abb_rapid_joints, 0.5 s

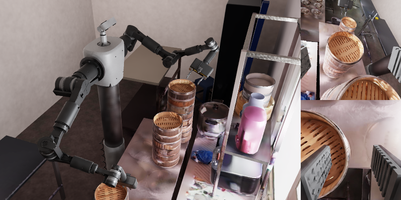R joints -85 22 73 -89 89 78 -91, 401 -575 228, 0 35 -94, 100 2 1, 40. L joints -155 -98 102 -54 -72 111 45, 606 117 626, -35 -77 -54, -92 18 35, 80. Camera 877 -1473 1540, -29 77 -56, 94 35 0
T_ROB_R: MoveAbsJ [-85.0,22.0,72.8,-88.5,89.0,77.6,-90.7], vmax, fine, tool0;
T_ROB_R: g_MoveTo 40.3;
T_ROB_L: MoveAbsJ [-154.9,-98.4,102.3,-53.5,-71.9,110.9,44.7], vmax, fine, tool0;
T_ROB_L: g_MoveTo 80.0;

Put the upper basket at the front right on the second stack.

T_ROB_R: MoveAbsJ [-86.8,21.8,72.8,-86.7,89.4,76.1,-93.6], vmax, fine, tool0;
T_ROB_R: g_MoveTo 34.6;
